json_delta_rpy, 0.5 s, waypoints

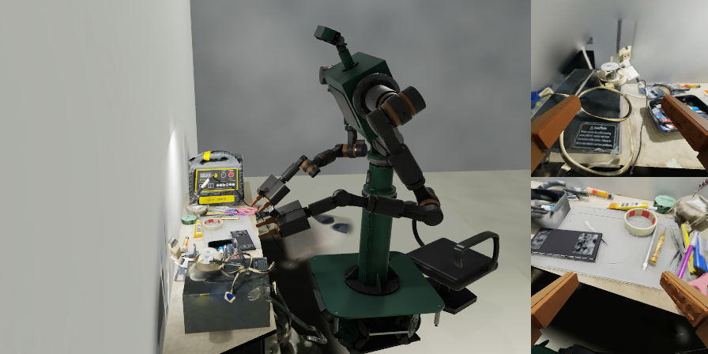R 400 -67 86, 72 22 -66, 30 -96 1, 72. L 429 436 227, 94 2 -34, 2 -100 -2, 72. Camera 550 1778 898, -9 -93 -34, -99 10 0

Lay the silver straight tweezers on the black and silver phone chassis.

{"right": {"position": {"x": 10.2, "y": 59.9, "z": 6.8}, "rotation": {"roll": -7.1, "pitch": -2.8, "yaw": 3.4}, "grip": 0.99}, "left": {"position": {"x": 0.0, "y": 0.0, "z": 0.1}, "rotation": {"roll": 0.1, "pitch": 0.0, "yaw": 0.0}}}
